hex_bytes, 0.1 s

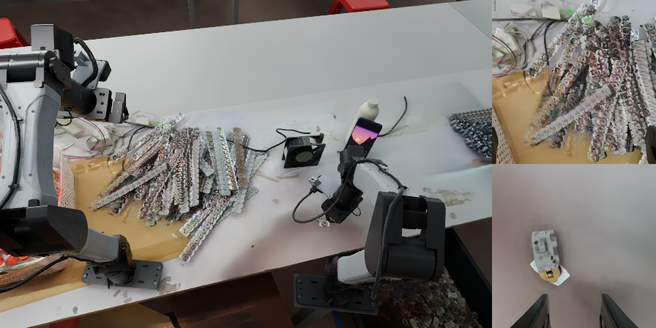R 278 798 380, -2 100 2, 75 0 66, 35. L -319 519 501, 4 87 49, 100 0 -9, 98. Camera 842, 2 82 57, 100 -3 0

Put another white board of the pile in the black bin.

82B7E78018047F87D2A8A800800800800800800000
